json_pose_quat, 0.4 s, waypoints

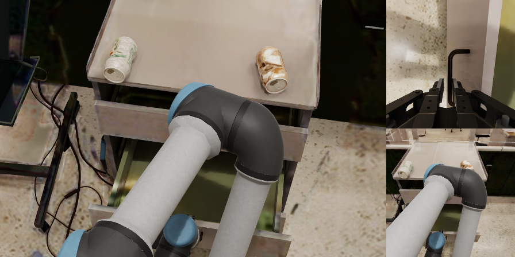R 385 34 382, 34 -2 -94, 94 -5 34, 14. Camera -247 -56 1764, 59 7 -80, 12 -99 0
{"arm": {"position": [0.385, 0.034, 0.382], "rotation": [0.125, 0.714, 0.679, 0.118], "gripper": 0.014}}

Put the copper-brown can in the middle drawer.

{"arm": {"position": [0.391, 0.010, 0.508], "rotation": [0.105, 0.718, 0.681, 0.097], "gripper": 0.029}}
